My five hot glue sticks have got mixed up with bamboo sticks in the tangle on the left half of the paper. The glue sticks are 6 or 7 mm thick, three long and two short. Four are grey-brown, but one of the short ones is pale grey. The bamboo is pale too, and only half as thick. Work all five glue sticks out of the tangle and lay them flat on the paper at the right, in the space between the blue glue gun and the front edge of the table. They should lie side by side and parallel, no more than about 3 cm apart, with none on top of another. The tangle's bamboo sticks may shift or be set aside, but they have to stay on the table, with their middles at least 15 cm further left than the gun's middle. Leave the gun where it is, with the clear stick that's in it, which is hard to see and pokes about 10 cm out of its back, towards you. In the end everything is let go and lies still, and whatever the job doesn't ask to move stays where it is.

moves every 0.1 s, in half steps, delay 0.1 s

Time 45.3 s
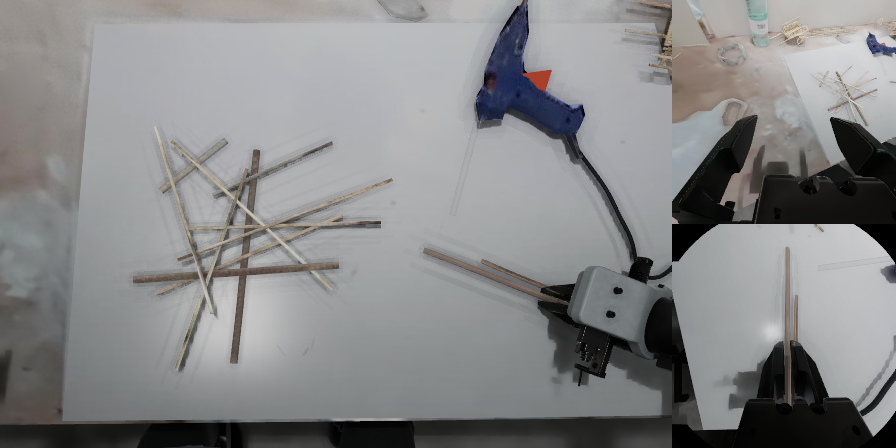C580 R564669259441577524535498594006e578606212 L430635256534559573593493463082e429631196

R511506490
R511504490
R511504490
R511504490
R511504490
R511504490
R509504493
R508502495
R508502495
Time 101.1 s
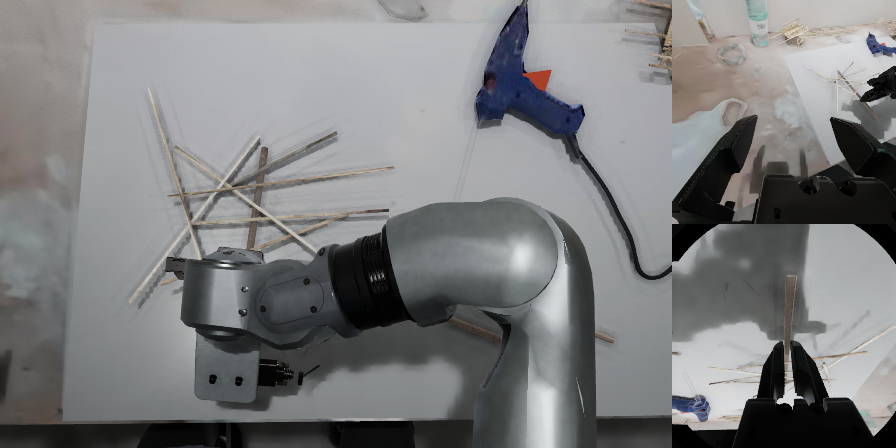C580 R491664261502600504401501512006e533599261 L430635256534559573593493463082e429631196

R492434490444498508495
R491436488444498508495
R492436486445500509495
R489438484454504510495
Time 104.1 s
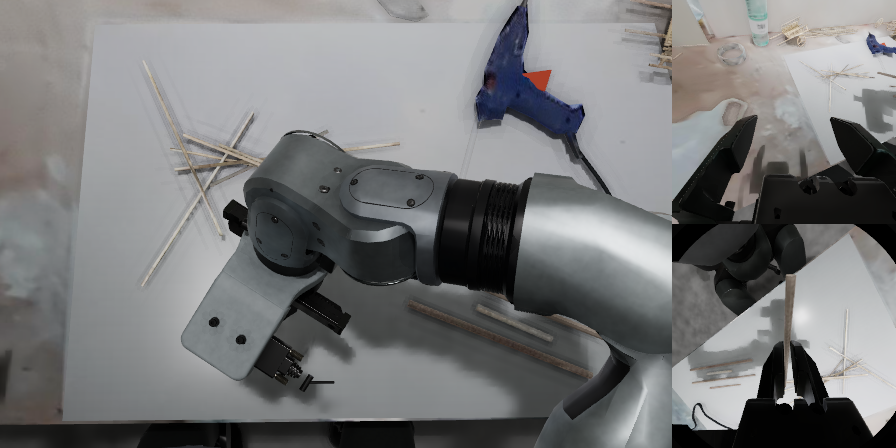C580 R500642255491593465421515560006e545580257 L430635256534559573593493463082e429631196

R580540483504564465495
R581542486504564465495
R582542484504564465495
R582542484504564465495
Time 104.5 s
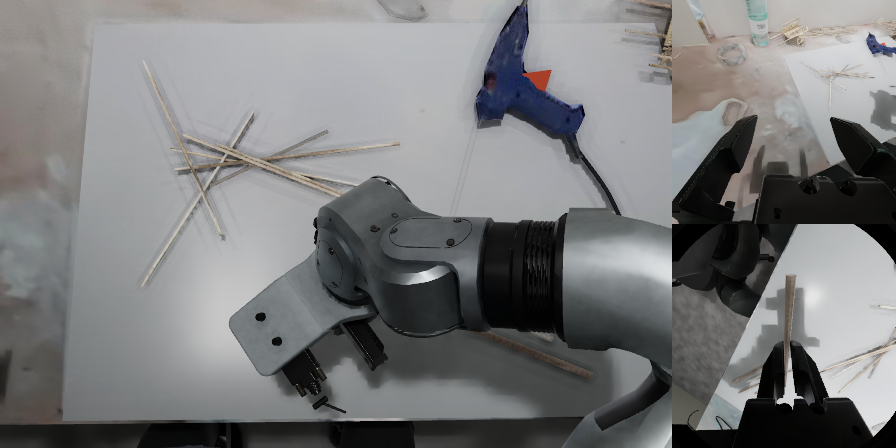C580 R513649253496596471452524585006e550579254 L430635256534559573593493463082e429631196

R585540483504564465495
R586540481504564465495e531536495
R586540481504564465495e534544495
R583540482504562465495
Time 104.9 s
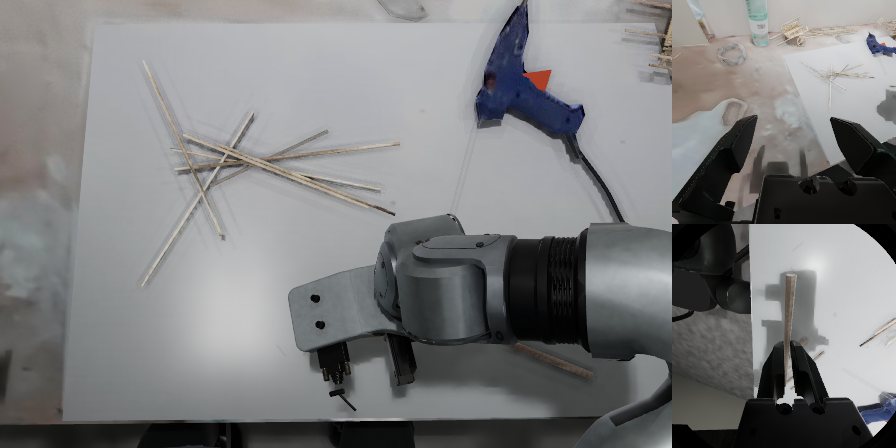C580 R527656250504597474492526596006e554582253 L430635256534559573593493463082e429631196

R575538487506558466495
R574542486505556468495
R555542486503542476495
R539544489500530484495
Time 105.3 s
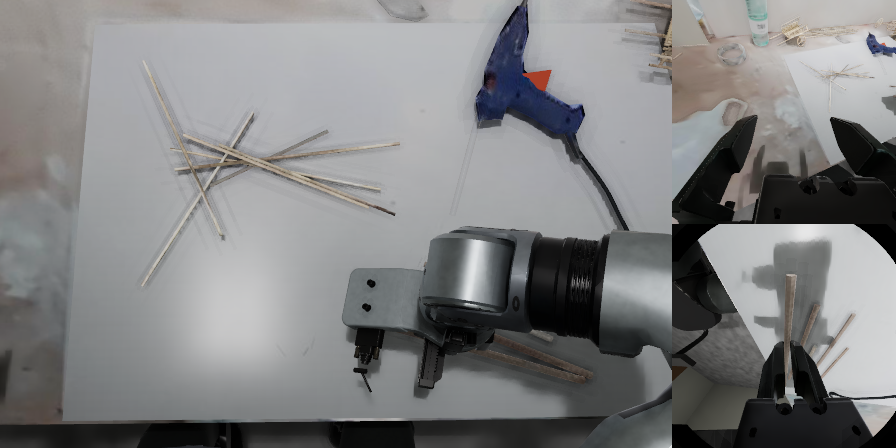C580 R539663248512596476529520594005e559589252 L430635256534559573593493463082e429631196

R523538493499514490495
R510536495499508497495
R505524496
R505518499
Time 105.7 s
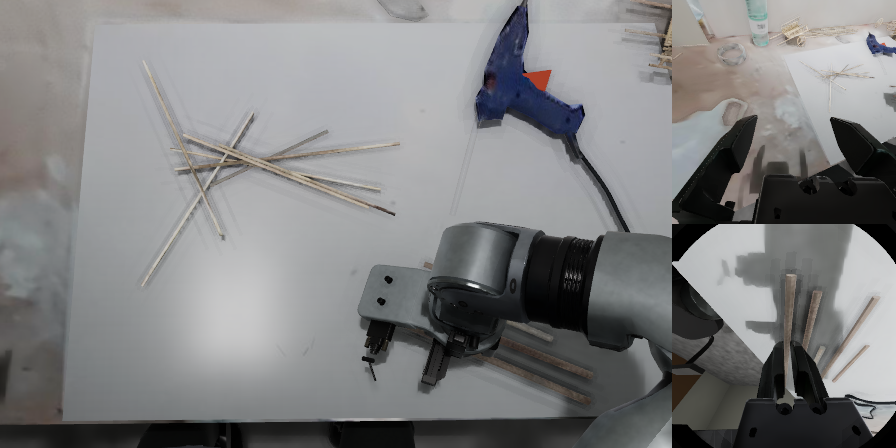C580 R543669247515596475539518591006e559594252 L430635256534559573593493463082e429631196

R504510498
R505506496
R503504495
R503504495
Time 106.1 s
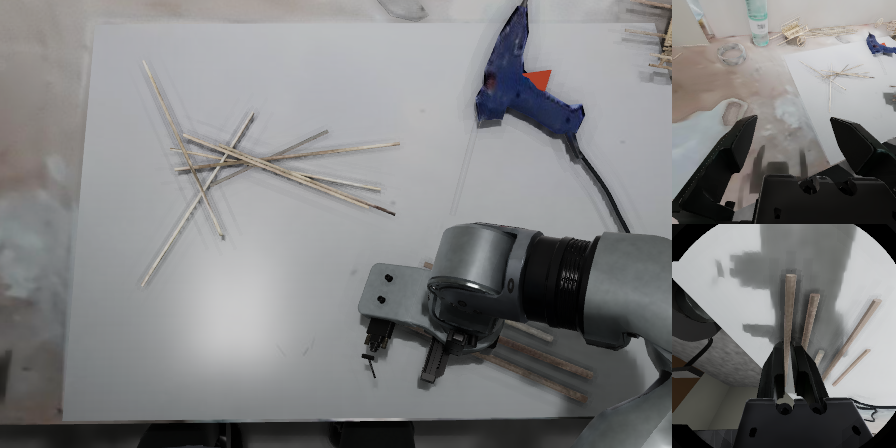C580 R543671248514596475539517591006e559595252 L430635256534559573593493463082e429631196

R504504493
R504504493
R504502493
R504502493
R504502493
R503504495
R503504495
R503502495
R505502496
R503502495
R505502496
R505502496498500499514
R505502496498500499508
R504502493497500498505
R504502493
R504502493
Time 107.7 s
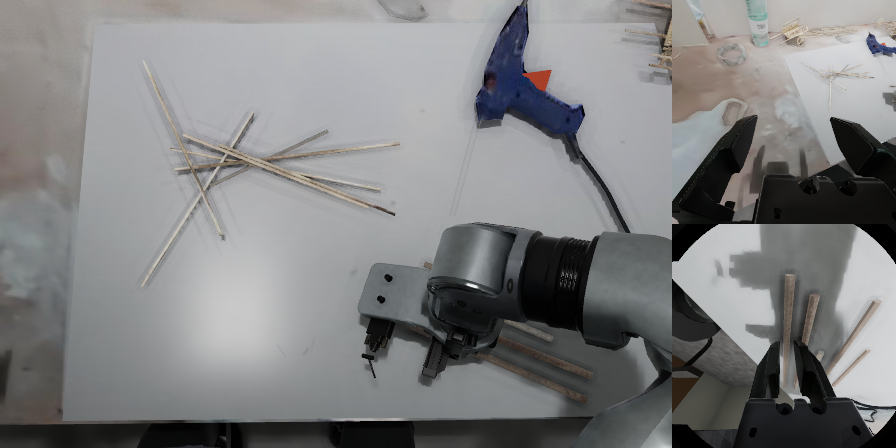C580 R543671248514596476538517591014e559595252 L430635256534559573593493463082e429631196

R506502494
R506490494
R506480494
R508450498499500497506
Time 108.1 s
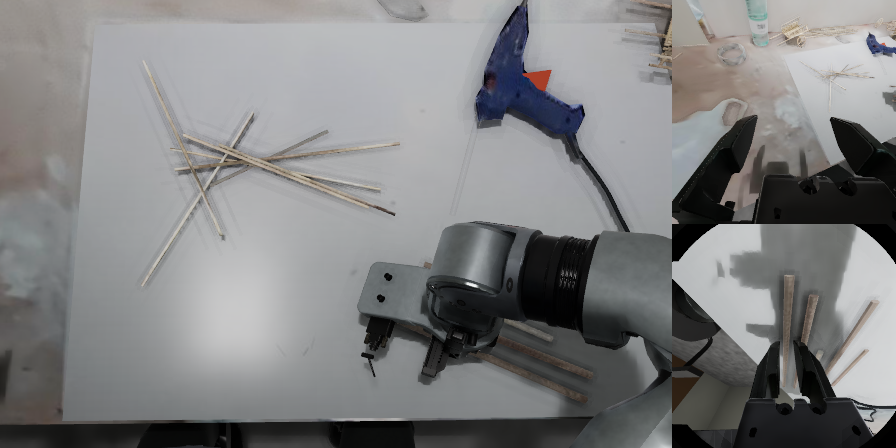C580 R543670248515596476539517591014e559594252 L430635256534559573593493463082e429631196

R509428501497500498506
R516410512496500500540
R522408518494500499540
R524428522497500498540
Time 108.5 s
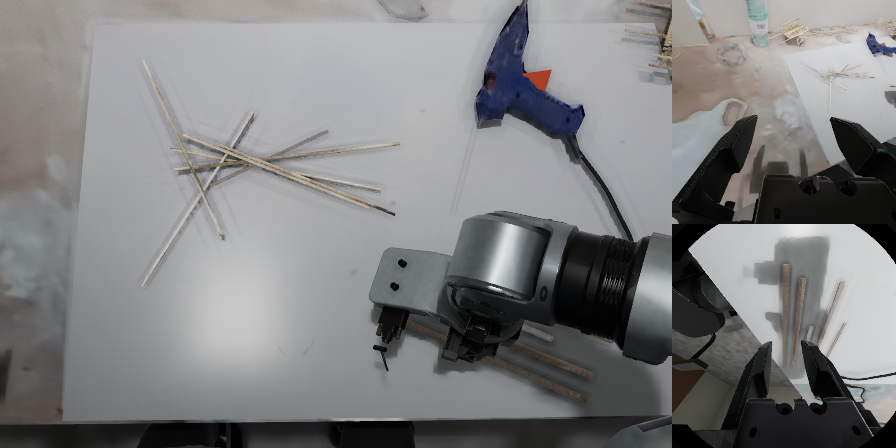C580 R544657251514596476539517590041e561585249 L430635256534559573593493463082e429631196

R520450514497500498531
R514478504495500497518
R509492501498500496507
R507502497
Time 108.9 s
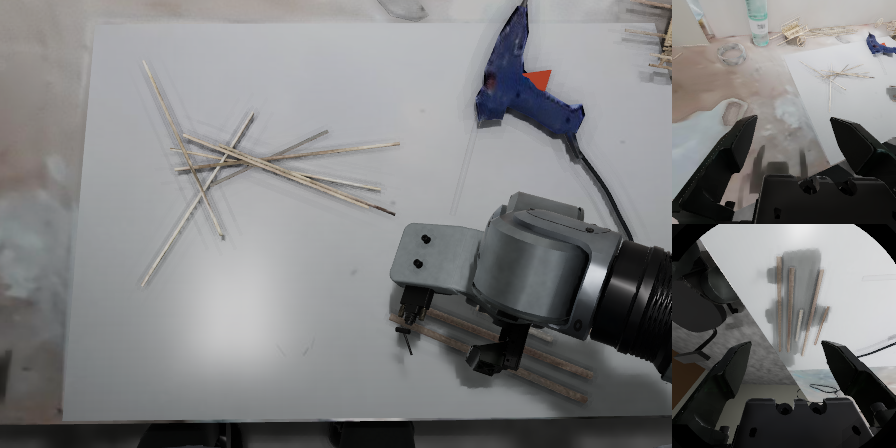C580 R546648254514596475538518591080e562579245 L430635256534559573593493463082e429631196

R505502499
R504502498
R504502498
R504502498
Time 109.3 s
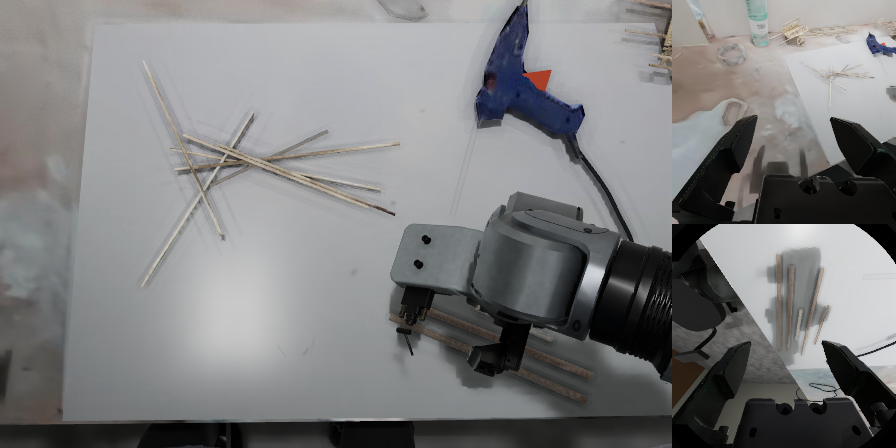C580 R547648254515596475538517591080e562579245 L430635256534559573593493463082e429631196

R504502498
R504502498
R504502498
hold
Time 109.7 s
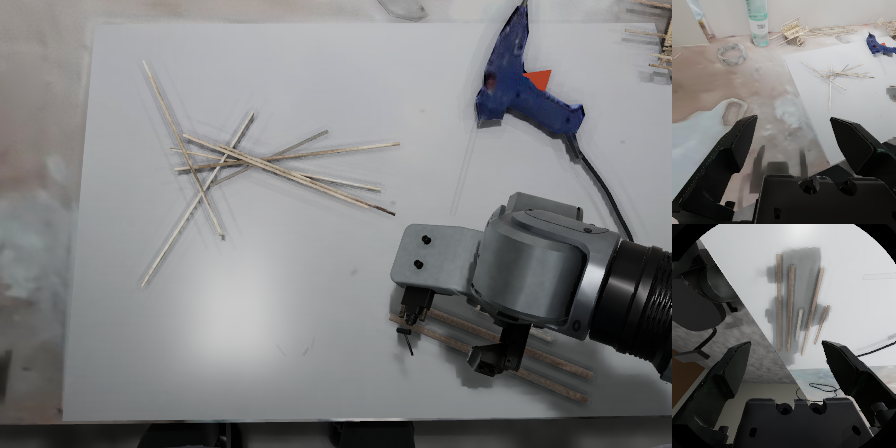C580 R547648253515596475538518591080e562579245 L430635256534559573593493463082e429631196

hold
hold
hold
hold
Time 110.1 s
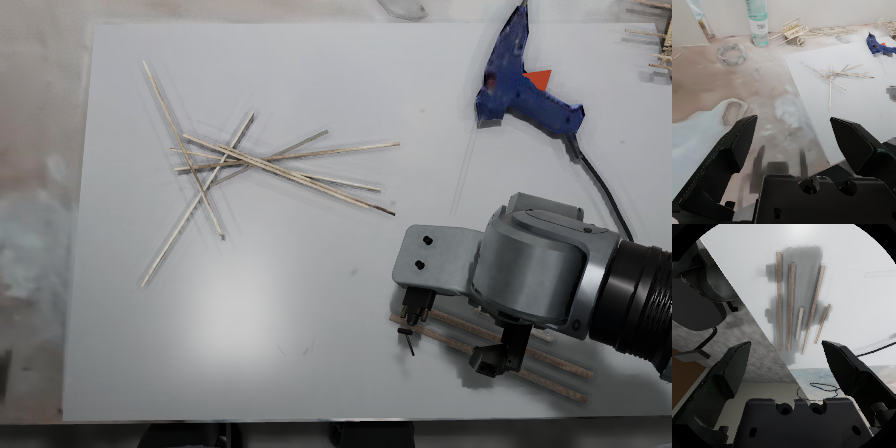C580 R547648253515596475539518591080e562579245 L430635256534559573593493463082e429631196

hold
hold
hold
hold
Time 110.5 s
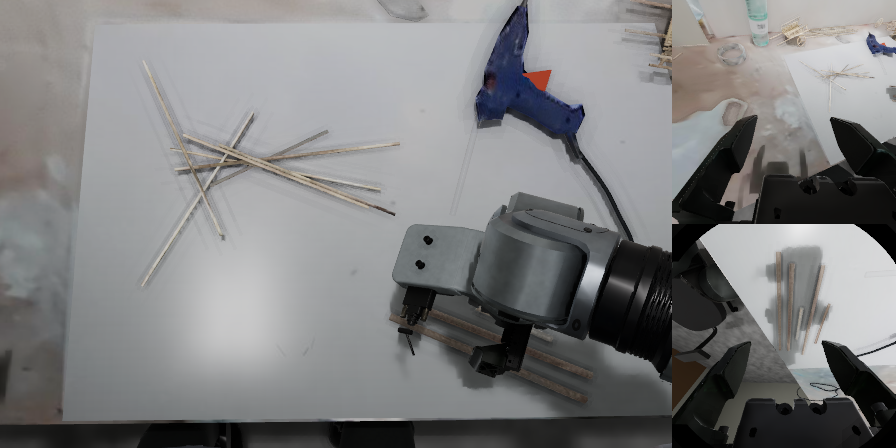C580 R547648253515596475539518590080e562579245 L430635256534559573593493463082e429631196

done
